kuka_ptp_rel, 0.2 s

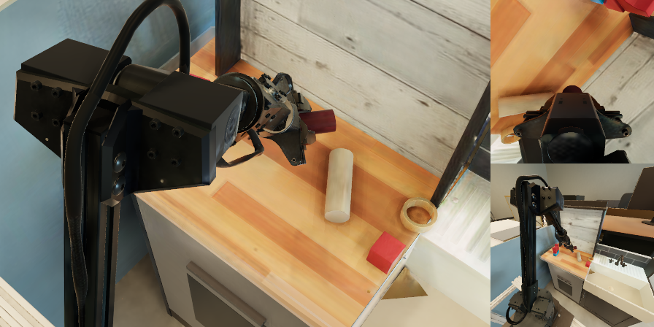R joints 18 24 26 -61 6 -57, 389 98 77, 59 5 -81, 57 68 46, 27. Camera 9 -132 657, 43 35 -83, 64 -77 0

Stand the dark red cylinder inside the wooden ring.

PTP_REL {A1 -1.51, A2 -0.62, A3 0.42, A4 8.50, A5 -1.01, A6 -1.08}
GRIP(0.0)
